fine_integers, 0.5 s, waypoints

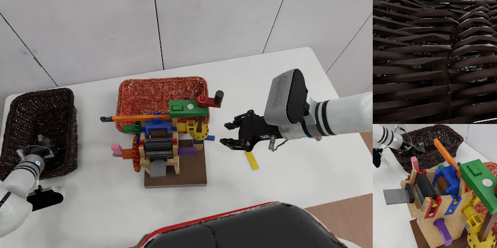R 325 -108 268, 34 58 -74, 86 -51 0, 35. L 507 408 35, 73 7 -68, -9 100 1, 29. Camera 112 38 792, 44 -10 -89, -21 -98 0
32502,-10800,26838,-22914,-13091,-8792,3461,50691,40840,3531,-1025,23225,565,2918

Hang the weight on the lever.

32500,-10799,26836,-22915,-13088,-8788,3596,50553,40493,13125,-991,23233,546,0
